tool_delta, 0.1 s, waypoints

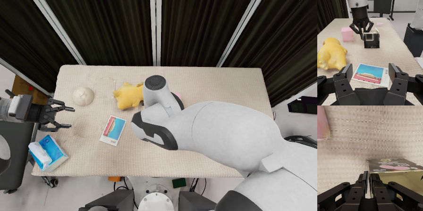R -9 807 232, -1 99 -10, -2 -10 -99, 7. L -369 694 211, 93 38 -4, -4 0 -100, 60. Camera 871, 1 93 36, 100 -1 0

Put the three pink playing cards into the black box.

R506502498503501502499 L500500500500500500501
